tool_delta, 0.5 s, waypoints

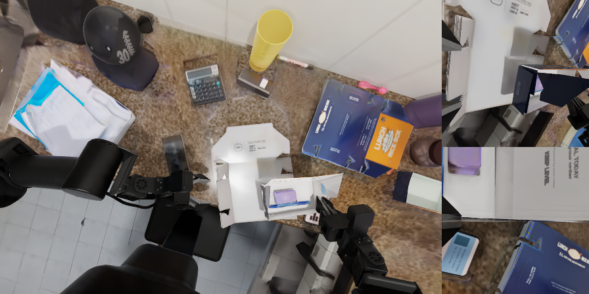R 327 625 -170, -7 86 51, 99 0 12, 2. L -42 586 -129, 76 63 -18, 6 -34 -94, 59. Camera 724, 0 100 1, 100 0 0

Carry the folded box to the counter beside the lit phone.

R405672445491499515498 L500500500500500500501
